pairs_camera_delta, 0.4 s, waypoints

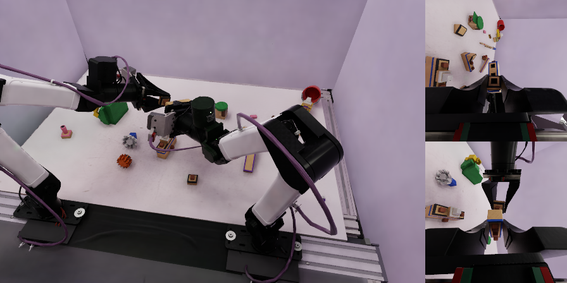R -118 -99 836, -72 -42 55, 18 -88 -44, 31. L -152 -137 870, 81 -13 57, 31 -74 -60, 31. Camera 727, 0 -70 -71

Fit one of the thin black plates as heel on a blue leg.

R: position x=+0 y=-2 z=-2 rotation rx=+0.2 ry=-0.2 rz=+0.2 grip=-12 | L: position x=+6 y=+16 z=-4 rotation rx=-1.1 ry=+0.6 rz=+0.8 grip=-11
